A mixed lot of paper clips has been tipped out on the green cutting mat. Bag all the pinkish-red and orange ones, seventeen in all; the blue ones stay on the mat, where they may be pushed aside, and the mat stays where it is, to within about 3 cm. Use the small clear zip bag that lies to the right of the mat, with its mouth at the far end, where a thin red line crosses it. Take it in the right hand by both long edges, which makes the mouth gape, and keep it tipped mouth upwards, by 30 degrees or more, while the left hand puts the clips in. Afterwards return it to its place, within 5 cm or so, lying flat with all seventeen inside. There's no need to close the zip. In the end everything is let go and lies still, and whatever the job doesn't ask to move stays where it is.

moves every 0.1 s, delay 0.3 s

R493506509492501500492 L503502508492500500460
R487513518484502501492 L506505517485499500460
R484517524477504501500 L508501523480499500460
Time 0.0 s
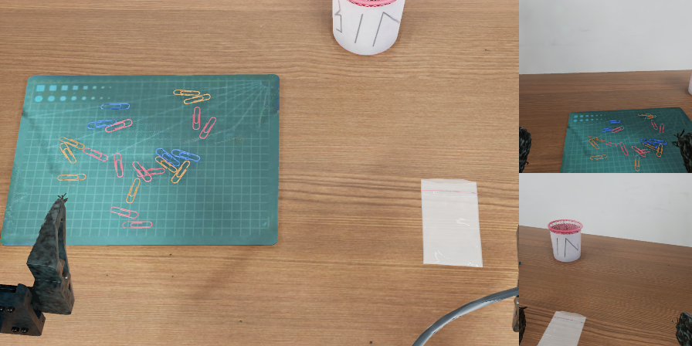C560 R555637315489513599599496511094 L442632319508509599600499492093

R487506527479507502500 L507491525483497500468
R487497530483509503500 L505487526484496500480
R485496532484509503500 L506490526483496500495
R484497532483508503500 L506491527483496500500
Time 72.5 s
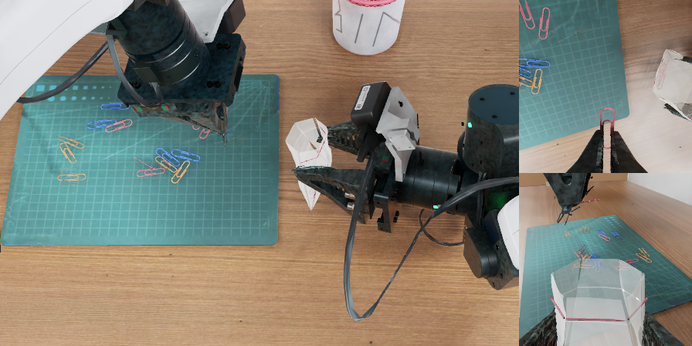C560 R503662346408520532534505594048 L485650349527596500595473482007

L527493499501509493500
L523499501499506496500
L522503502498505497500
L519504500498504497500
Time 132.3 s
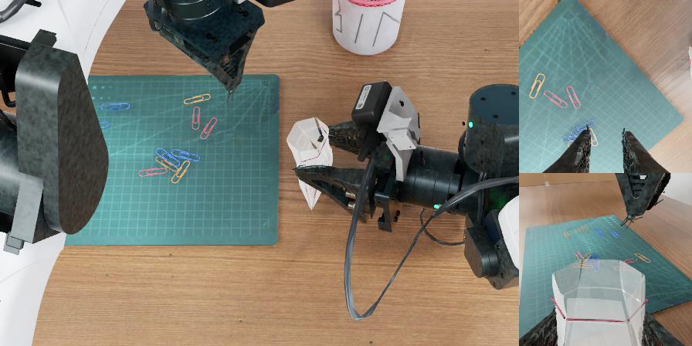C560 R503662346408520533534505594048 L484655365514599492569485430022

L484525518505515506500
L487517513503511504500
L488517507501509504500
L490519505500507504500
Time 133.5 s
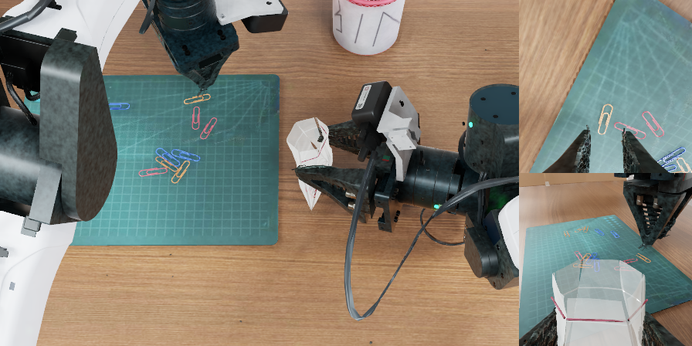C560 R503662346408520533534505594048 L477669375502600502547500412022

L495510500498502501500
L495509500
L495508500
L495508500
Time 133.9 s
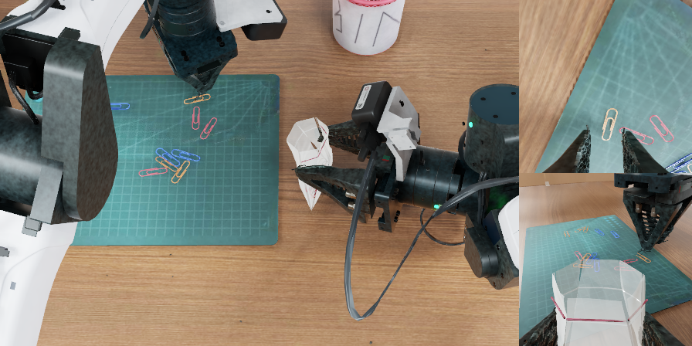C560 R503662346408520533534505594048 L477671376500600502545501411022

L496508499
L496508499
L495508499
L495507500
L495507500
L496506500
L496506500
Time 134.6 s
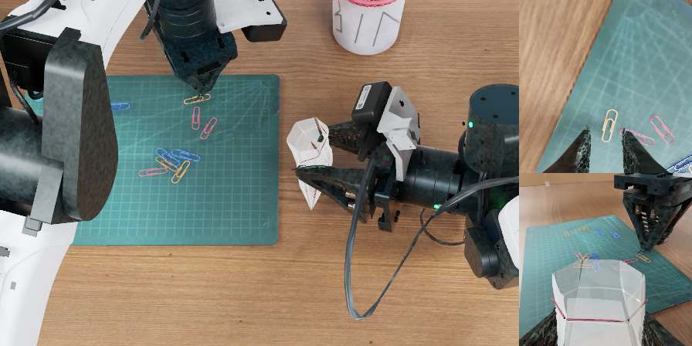C560 R503662346408520533534505594048 L477672376500600502544501410022

L496506500
L496506500
L495506500
L495506500
L497506500
L497506500
L497506500
L497506500
L498505500
L497505500
L497505500
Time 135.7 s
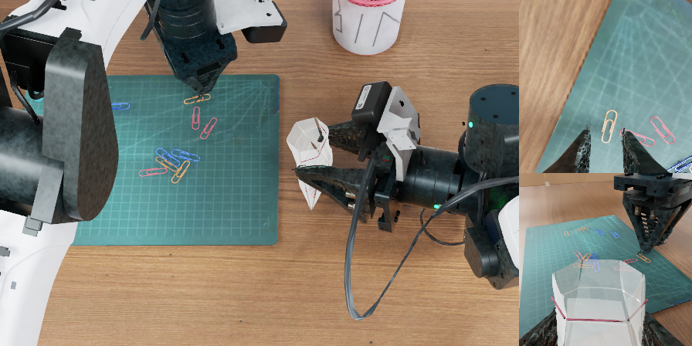C560 R503662346408520533534505594048 L476672375500600501544501410022

L497505500
L497505500
L496512498497500502500
L495519496496499504500
L496520495496499504500
L496516496497499503500
L496513496497499502500
L497516495496498502500
L497520494495498502500
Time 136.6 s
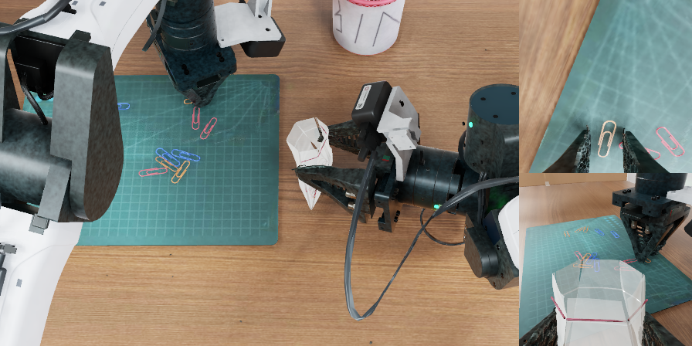C560 R503662346408520533534505594048 L475677374497600498544499410022

L496524493495499502500
L496522494495499502495
L496521493495499502495
L497520494495498502494
L497519495496499502494
L497516497497499502494
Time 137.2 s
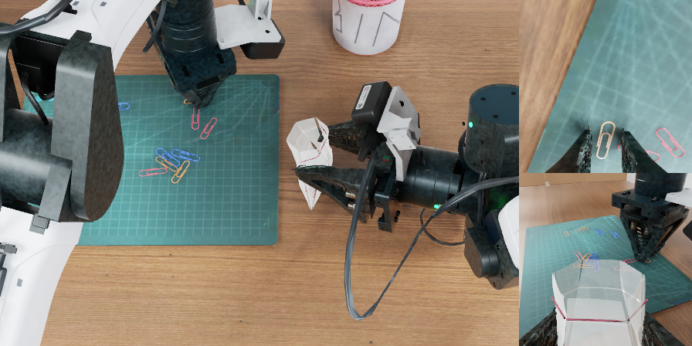C560 R503662346408520533534505594048 L475678374497600497544499410019

L497513498498499501495
L498492504503498500495
L499472508508498499495
L508461500505492495495
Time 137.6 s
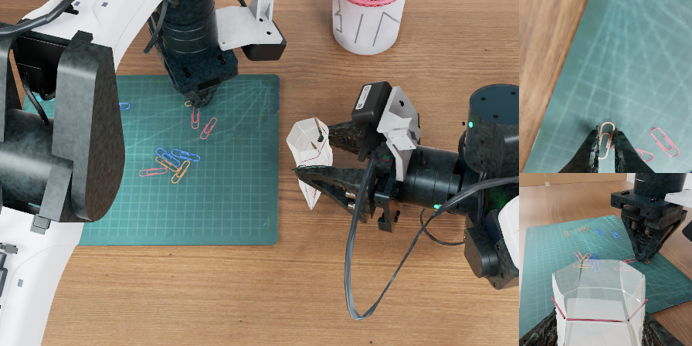C560 R503662346408520533534505594048 L476677374498600496543498410011

L516451491503485491500
L523442486501479488500
L529436484501476485500
L533437481500476484500
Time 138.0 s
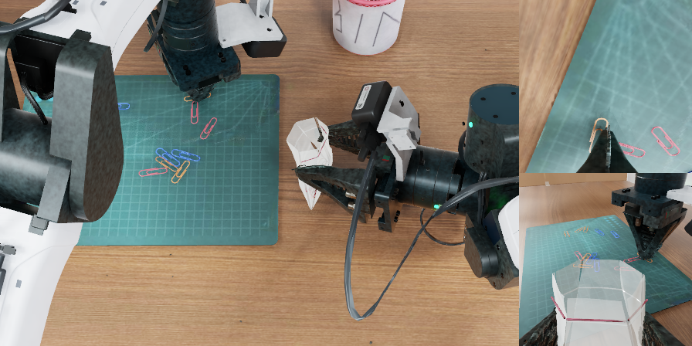C560 R503662346408520533534505594048 L476676373498600497546498411000

L536440480500475483507
L535443477498475482500
L534444475497474482500
L535449472496474483500
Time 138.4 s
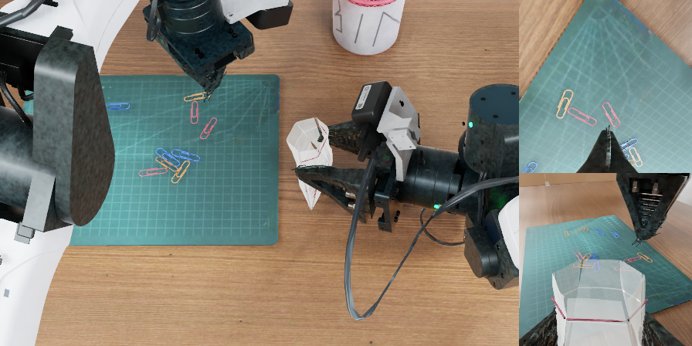C560 R503662346408520533534505594048 L481665369506600495561492421000

L537453471496474483500
L537463471496476483500
L534471473496478484500
L528478475496481486500
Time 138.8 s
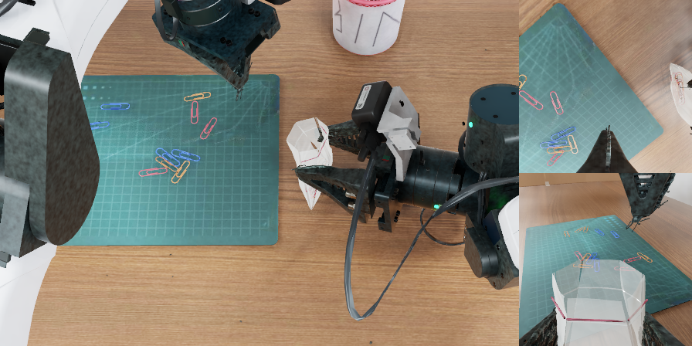C560 R503662346408520533534505594048 L490652361522597494578479441000

L521484480495486491500
L516488483495491494500
L513490488497494496500
L511490490499496497500
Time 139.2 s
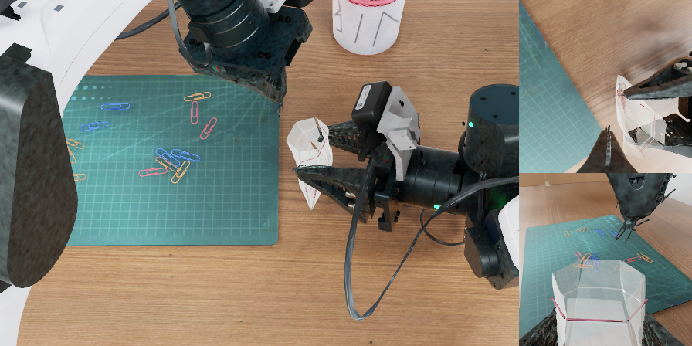C560 R503662346408520533534505594048 L499649355534594496585468458000

L511489492500497497500
L510489493500498497500
L509490493500498498500
L509491493
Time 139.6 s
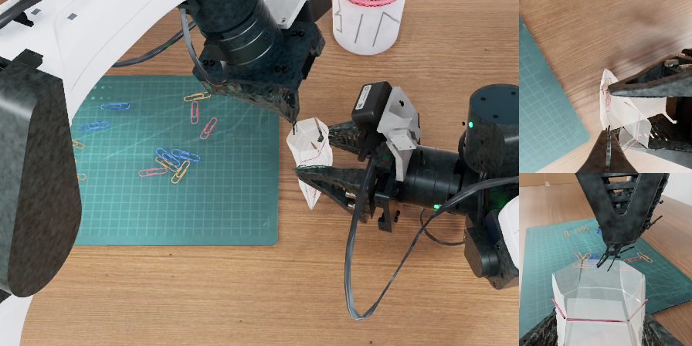C560 R503662346408520533534505594048 L501651352534594493587466464000

L508492494
L506491495
L504488497
L503488497
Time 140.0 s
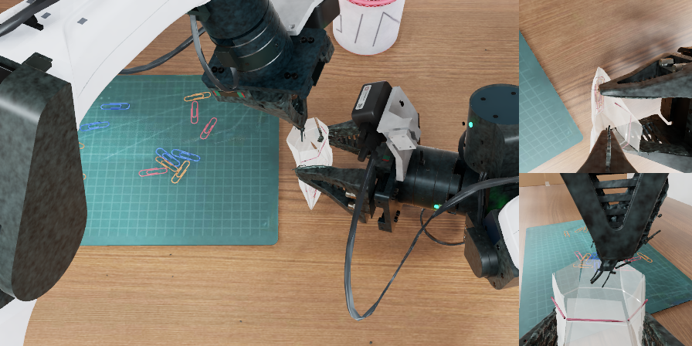C560 R503662346408520533534505594048 L503651350534594492587465466000

L503487498
L503487498
L503487498
L503487498
L503487498
L503487498
L503487498
L503487498
L503488498
L503490499
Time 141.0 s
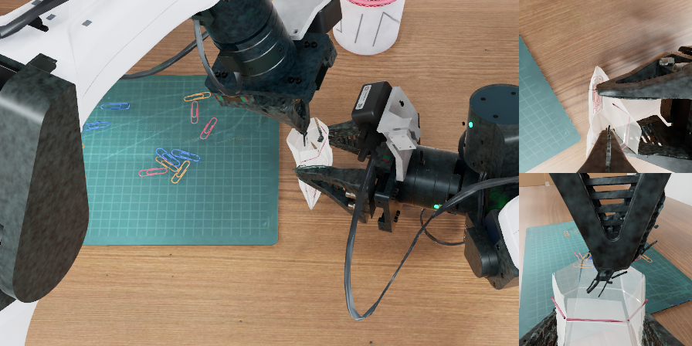C560 R503662346408520533534505594048 L504652349534594491588465466000

L502495499
hold
hold
hold
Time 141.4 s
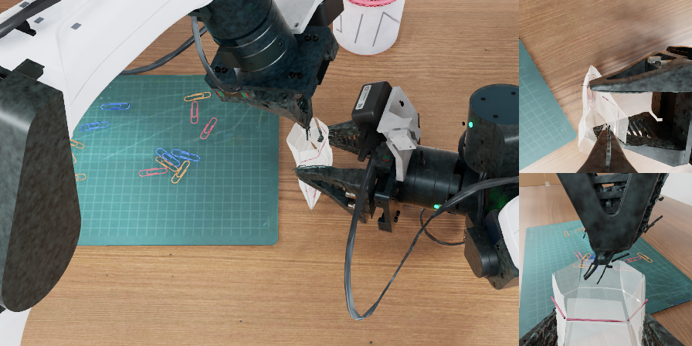C560 R503662346408520533534505594048 L504649349535593493587465466000

L495486500501507502500
L488471500503515504500
L477470506507521504518
L466483513510524505518
L467501511507518506510
L461508513507517506500
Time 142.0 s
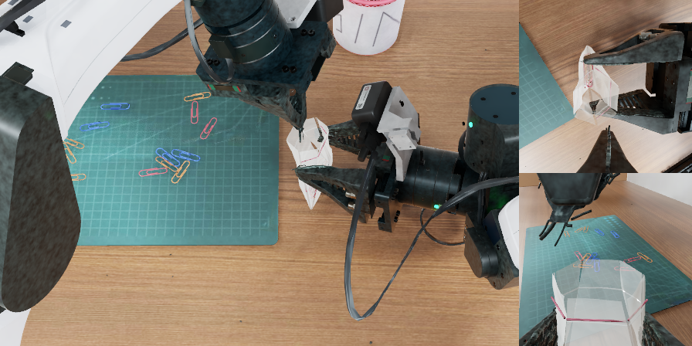C560 R503662346408520533534505594048 L503642346533594489585465461004

L459512509507518506500
L455514505505518507500
L452516503505518507500
L451514503507519507500
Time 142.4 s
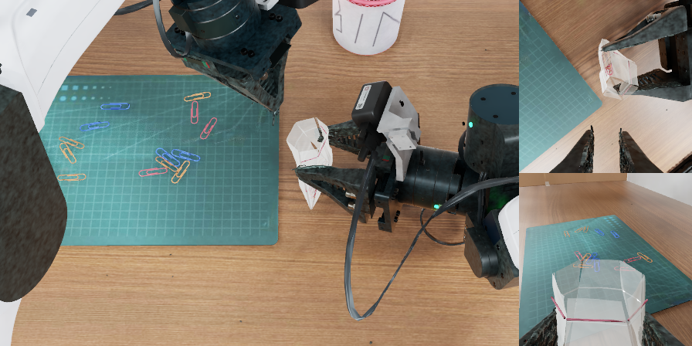C560 R503662346408520533534505594048 L494640347529595489577470444018

L452513503507519506500
L451513502507520507500
L451515502506520507500
L452515501505520507500
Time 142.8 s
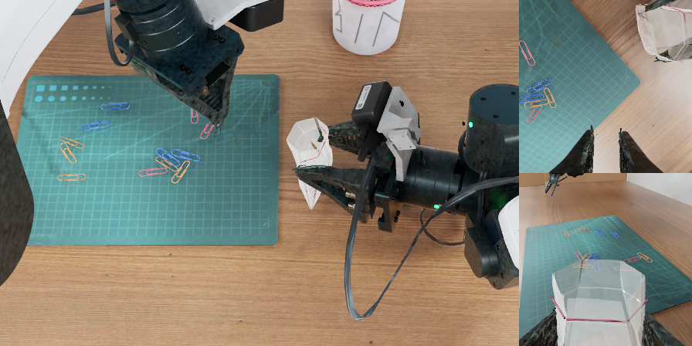C560 R503662346408520533534505594048 L481645348523597489569476432018

L451515501505520507500
L451515500506521507500
L452514500505520507500
L452516499505521507500
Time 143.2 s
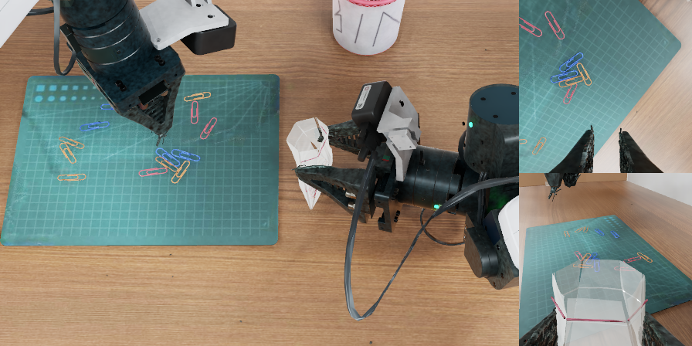C560 R503662346408520533534505594048 L468650348517598490557482420018

L452518500505522508500
L458517499504520507500
L465520500503520508500
L473522502503520507500
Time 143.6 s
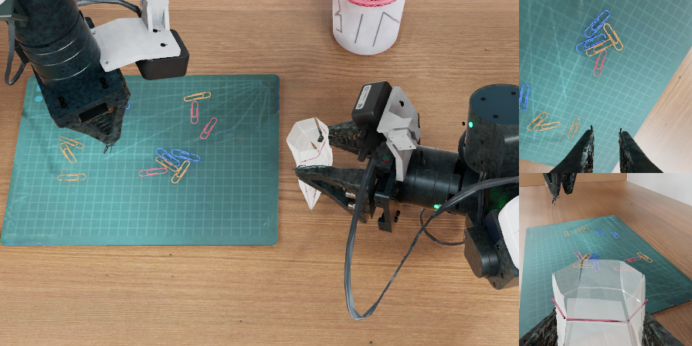C560 R503662346408520533534505594048 L457655348512599493545489411018

L478523501503519507500
L482523500501516506500
L485521499500513506500
L488519500500510505500
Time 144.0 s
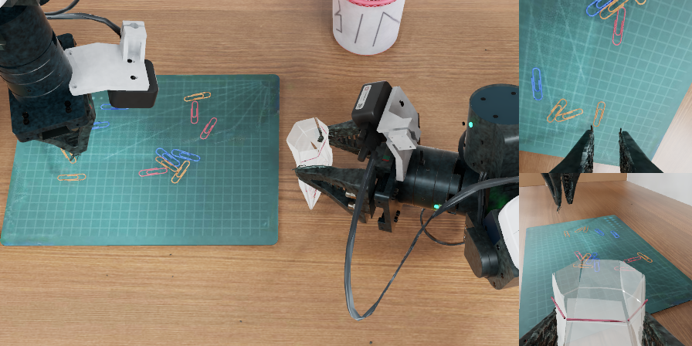C560 R503662346408520533534505594048 L447662350506600499526497404018

L489518499499508505500
L490518498498507504500
L491518498497506504500
L492519498497506504500
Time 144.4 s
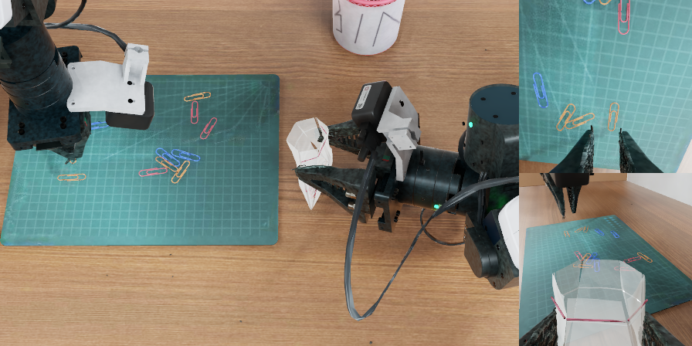C560 R503662346408520533534505594048 L445666351503600502515502401018

L492520498497506504500
L493520496496505504500
L493518495495503503500
L493517495495502502500
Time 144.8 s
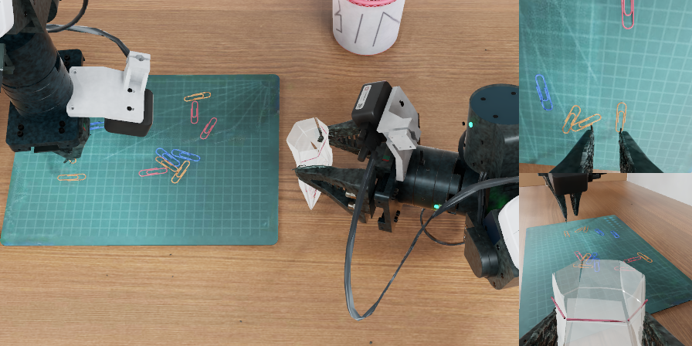C560 R503662346408520533534505594048 L444668352501600505509505401018

L493517495495501502500
L494517495495501502500
L494516495495501502500
L494516495495501502500
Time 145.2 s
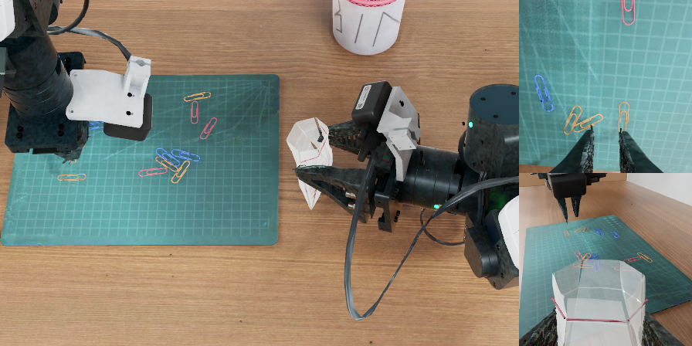C560 R503662346408520533534505594048 L443669352500600506506506400018

L494516495495501502500
L494516495495501502500
L494516495495501502500
L494516495495501502500
L495514496496501502500
L496509497497500501500
L497503499
L498501500
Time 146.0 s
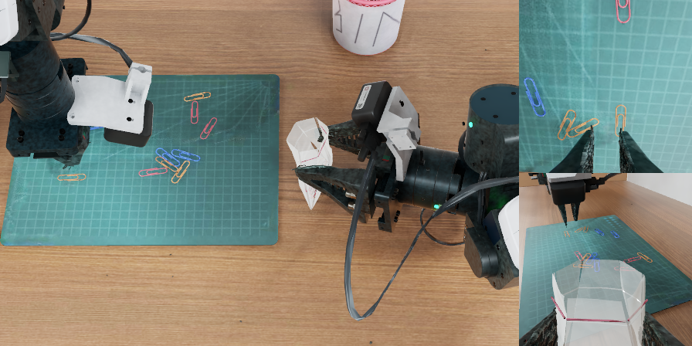C560 R503662346408520533534505594048 L443671351499600503505503400018

L498501500
L498501500
L498501500
L498501500
L498500501
L498500501
L498499501
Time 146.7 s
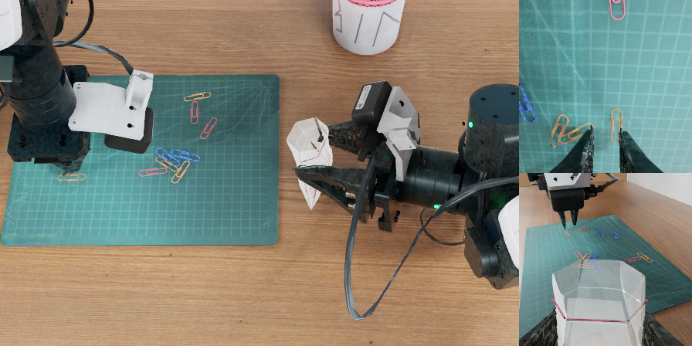C560 R503662346408520533534505594048 L443673350499600502505502400018

L498498501
L499498501
L499498501
L499498501
L497503499499500501500
L496508497498500503500
L496511496496500502500
L497513495496500502500
L499512495496500501500
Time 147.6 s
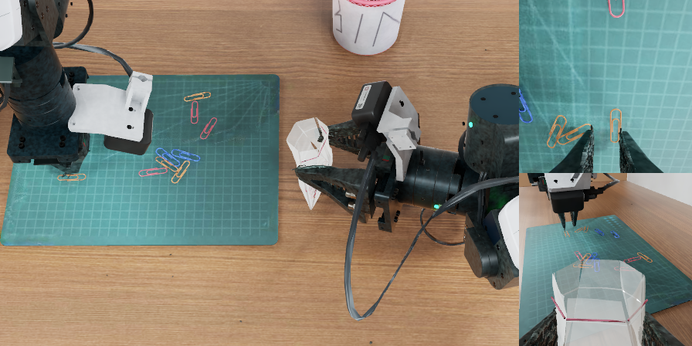C560 R503662346408520533534505594048 L442674350498600501505501400018

L499511496496500500500
L500511495496500500500
L500512496496500500500
L500510496497500500495
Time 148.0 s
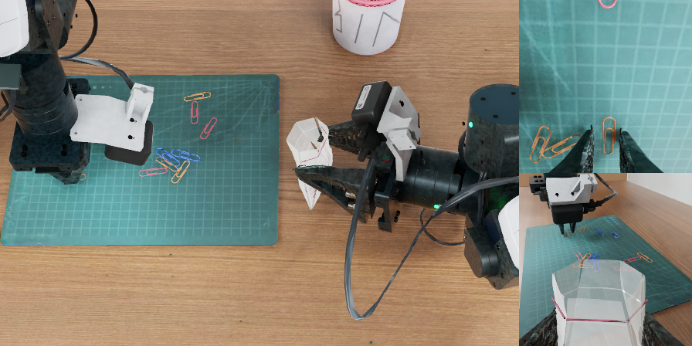C560 R503662346408520533534505594048 L441677349496600497505497400018

L500509497497500500495
L500508497498500500494
L500507499499500500495
L500504500500500500495
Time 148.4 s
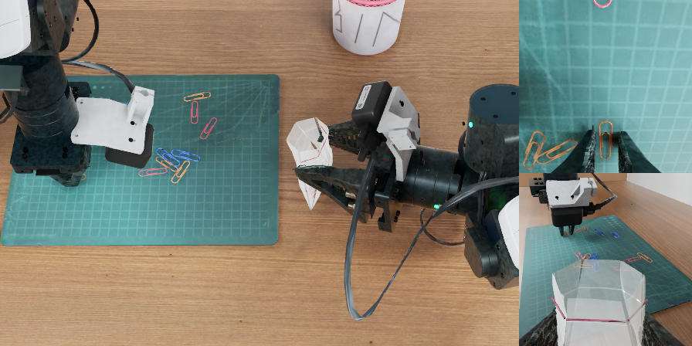C560 R503662346408520533534505594048 L441678348496600495505495400015

L500501502501500500495
L500480509508500500495
L500459516515500500495
L513453514513493498495
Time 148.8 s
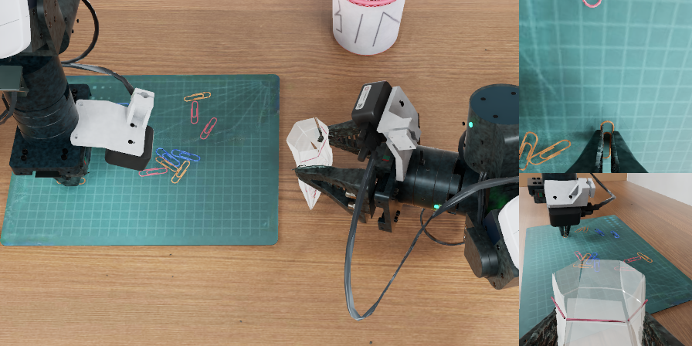C560 R503662346408520533534505594048 L441678348496600494505494400007

L526452510508486495507
L536460507503479492500
L545464509502477490500
L549465509501475489500
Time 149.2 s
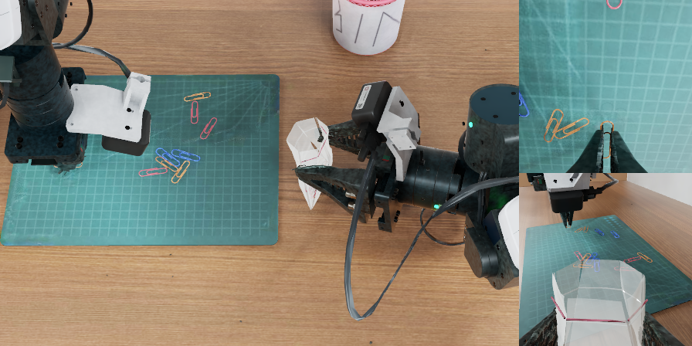C560 R503662346408520533534505594048 L442673350496600500506501400007

L549467508501473488500
L549469507500472488500
L549472504498472487500
L550472504497472487500
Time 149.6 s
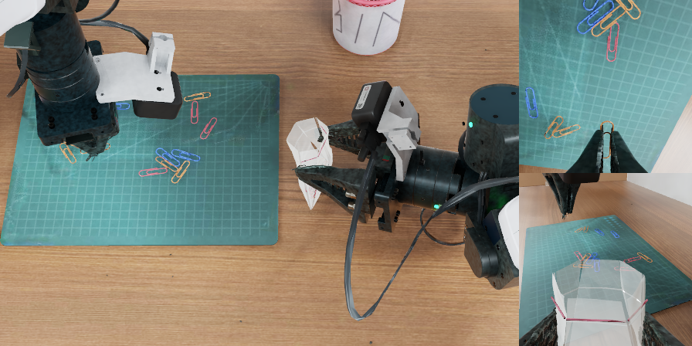C560 R503662346408520533534505594048 L453663350502600497527496404007

L550473503496473487500
L550474503496473487500
L550474502495473487500
L550474501494473487500
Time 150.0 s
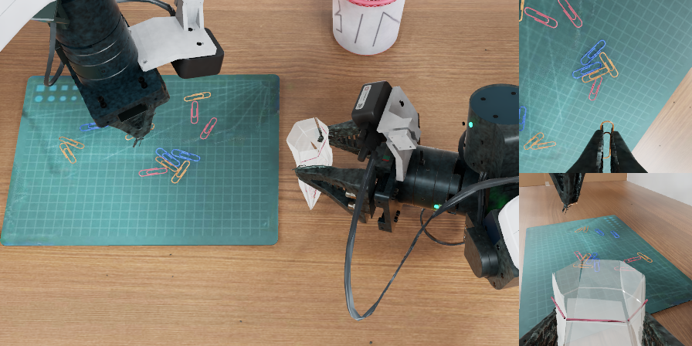C560 R503662346408520533534505594048 L466655350512599496550490414007

L550475501494473487500
L551478500494473487500
L551480499494473487500
L550485500494474487500
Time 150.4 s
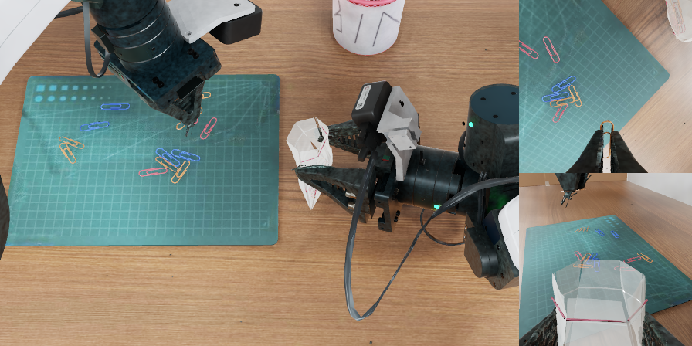C560 R503662346408520533534505594048 L479648350522597494568481429007

L545488500494476488500
L537490499495479489500
L529496498494485493500
L522502495494491496500
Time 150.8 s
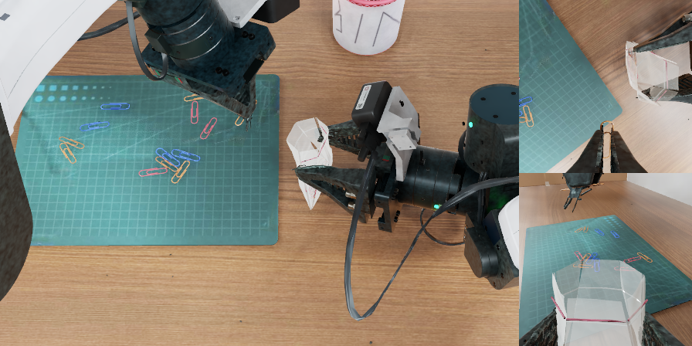C560 R503662346408520533534505594048 L492645349532595496581471449007

L519505495494495498500
L517506497495497499500
L517503499497498499500
L516499500
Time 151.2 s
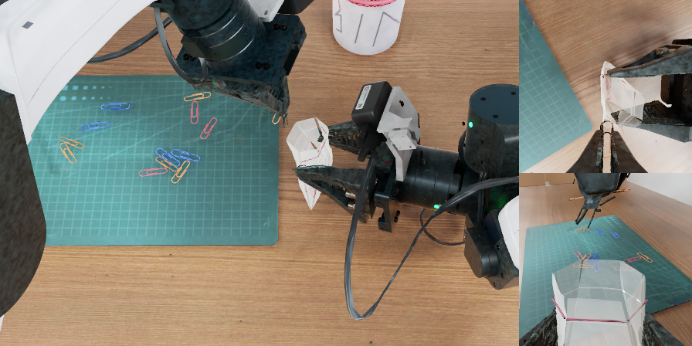C560 R503662346408520533534505594048 L499646350536593497586465463007

L516497501499499498500
L515497501
L514497501
L512495500
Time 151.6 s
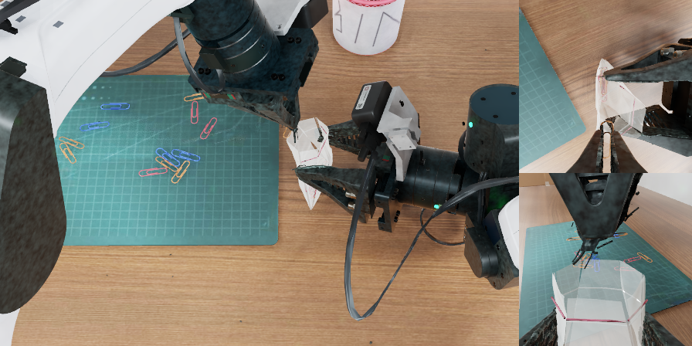C560 R503662346408520533534505594048 L501649349535593493587465466007

L511493501
L510493501
L510493501
L510493501
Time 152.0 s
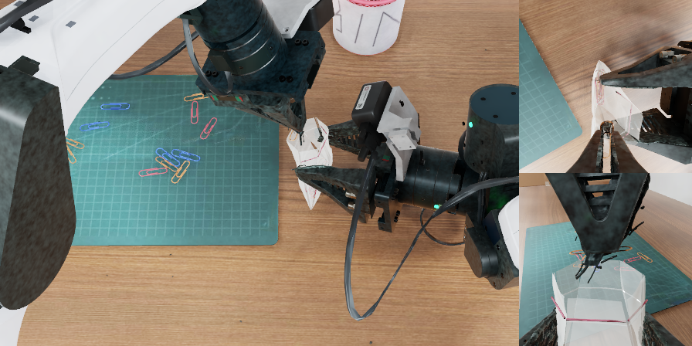C560 R503662346408520533534505594048 L502651349534594492588465467007

L510493501
L510493501
L509494501
L507494501
L507494501
L507494501
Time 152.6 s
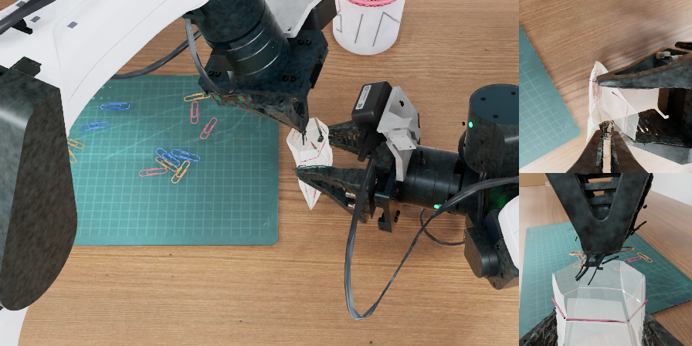C560 R503662346408520533534505594048 L503650349535594492588465467007

L507494501
L507494501
L506495501
L504497501
L502498501
L501499501
hold
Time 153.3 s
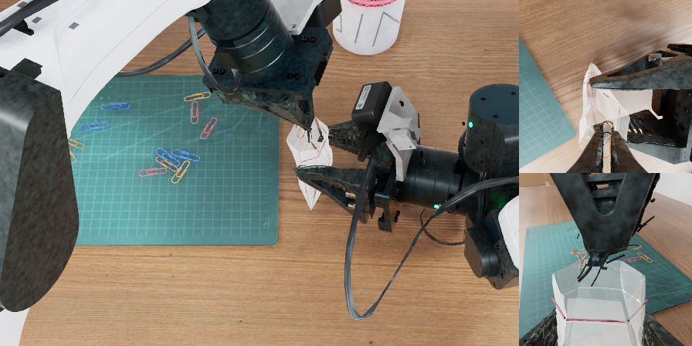C560 R503662346408520533534505594048 L504649349536593492587464467007

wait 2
L500508499498501501500
L500516497496502501500
L499517497496502502500
L499514497497502501500
L499508497498502501514
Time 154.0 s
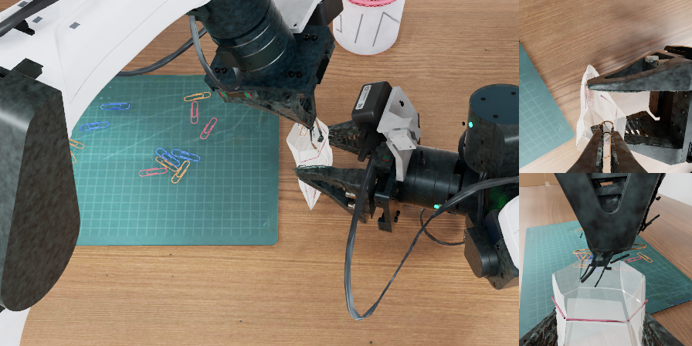C560 R503662346408520533534505594048 L505650349536593492587463467007

L499507497499502501507
L499506497
L498503497
L492489500500500504500
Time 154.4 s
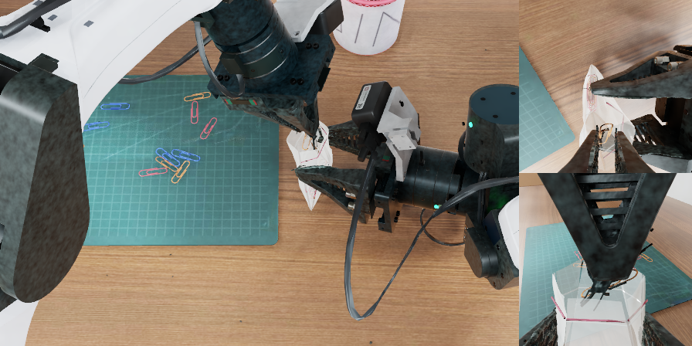C560 R503662346408520533534505594048 L505653349535593489587463468015

L485474503501499507500
L473476513503498509508
L463487522505496511508
L465501517503497510505
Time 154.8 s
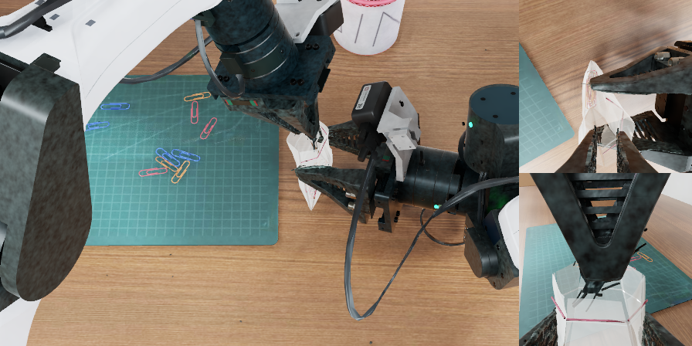C560 R503662346408520533534505594048 L504651348534593488588464469014

L459515517502497511500
L457521516501498511500
L455524515501498511500
L453530515501498511500
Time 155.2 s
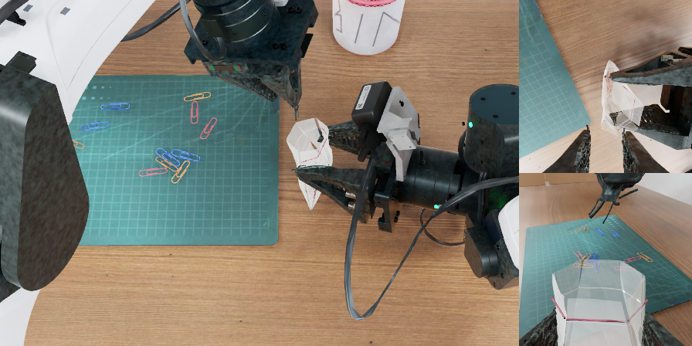C560 R503662346408520533534505594048 L499644352529595492590470470022

L453535511499498512500
L455536508498498512500
L461540506498498512500
L468540505498498512500
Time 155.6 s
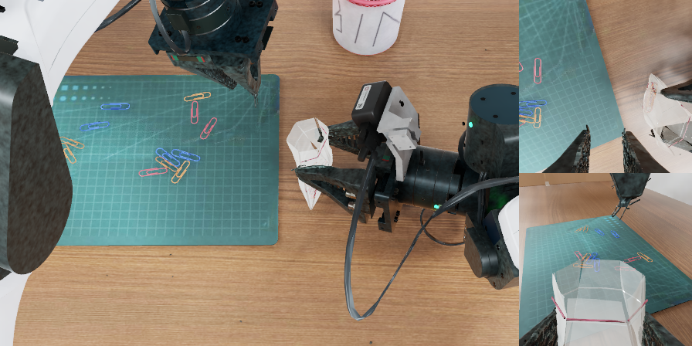C560 R503662346408520533534505594048 L489649359523597498593477472022

L473538502498498512500
L477529498497498510500
L480526496497498509500
L483523498498497508500
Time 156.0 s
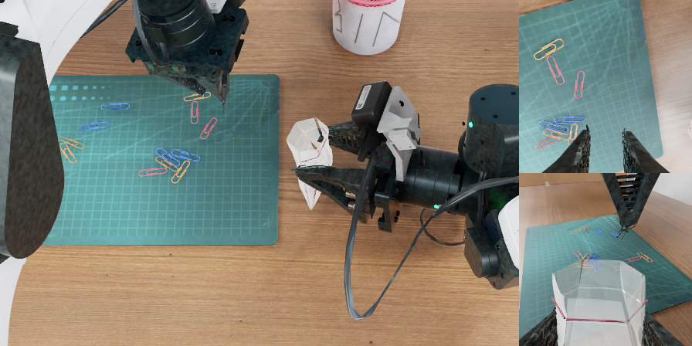C560 R503662346408520533534505594048 L481658364516599500595484474022

L485525497497497508500
L486525495496497508500
L486523494497497507500
L487521494497497507500
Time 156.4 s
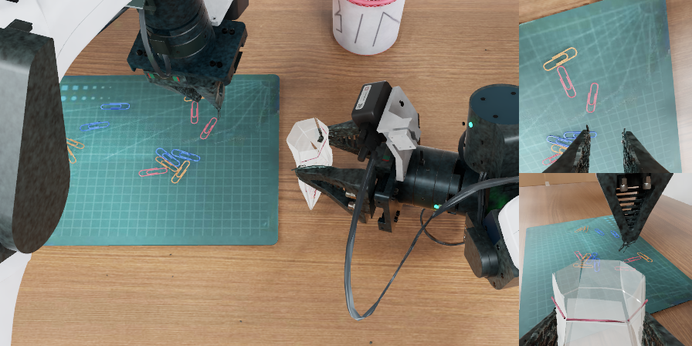C560 R503662346408520533534505594048 L480664366511599502596490475022

L487519494497498507500
L488519494497498507500
L488518494497498506500
L489516492496498506500
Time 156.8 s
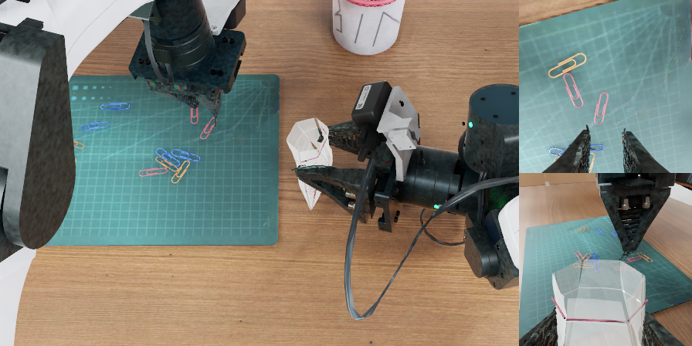C560 R503662346408520533534505594048 L479668366508600502597492477022

L490513492496498505500
L490512492497499505500
L491510492497499504500
L491510492497499504500
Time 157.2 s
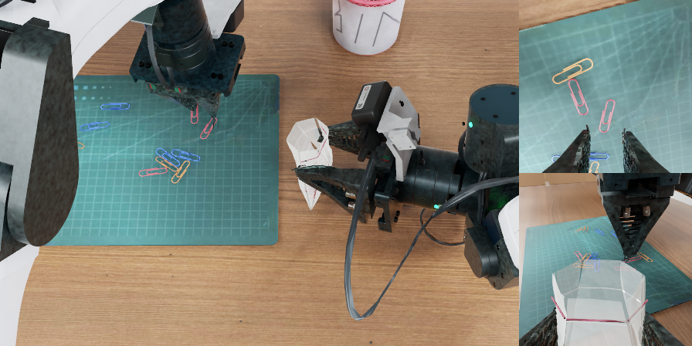C560 R503662346408520533534505594048 L478670367507600503597494477022

L491510492497499504500
L491510491497499504500
L491510492497499504500
L491509491497500504500
L491508492497500504500
L491509492497500504500
